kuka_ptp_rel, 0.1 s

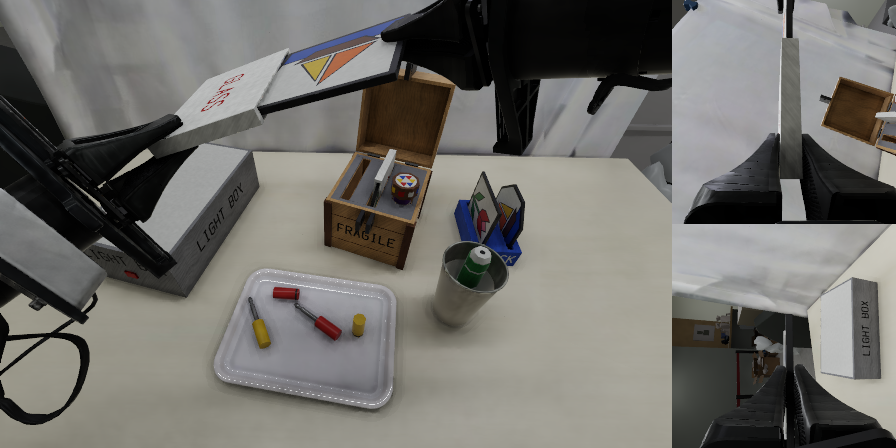R joints 32 62 -66 27 30 48, 271 -70 416, 64 70 -31, -6 -35 -93, 5. L joints -30 53 -17 16 -45 58, 237 108 350, 73 -65 20, -6 -35 -93, 12. Camera 20 -22 492, 68 0 -73, 2 -100 1

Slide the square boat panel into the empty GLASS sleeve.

R: PTP_REL {A1 -0.27, A2 0.60, A3 -0.32, A4 1.46, A5 0.39, A6 -1.58}
R: GRIP(0.0)
L: GRIP(0.0)
